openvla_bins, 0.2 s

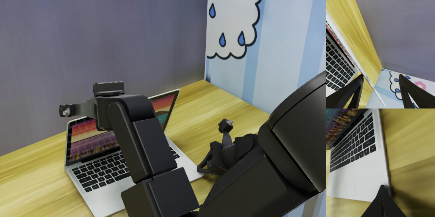R 97 154 1119, -69 35 63, 72 35 60, 0. L -126 -12 1019, -15 -9 98, -7 -99 -11, 56. Camera 736, 0 -85 -52

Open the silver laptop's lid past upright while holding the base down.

128 128 128 128 128 128 0 119 116 138 128 129 125 139
